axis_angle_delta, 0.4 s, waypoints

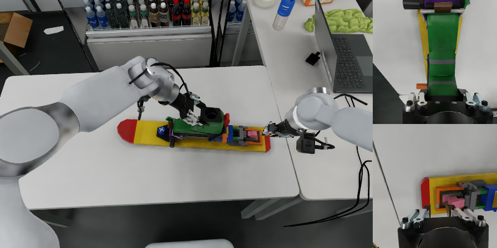R 549 -267 75, 28 14 -95, 9 98 17, 29. L 581 -45 157, -6 -70 -71, 100 -9 1, 54. Camera 168 37 896, 47 -1 -88, -3 -100 0

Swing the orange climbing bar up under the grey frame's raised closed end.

right position: -0.1 0.2 -0.8; rotation: 0.02 0.70 0.71 0.6; gripper: 2.8
left position: -0.1 -0.1 -0.2; rotation: 0.36 0.32 -0.88 0.2; gripper: 3.9
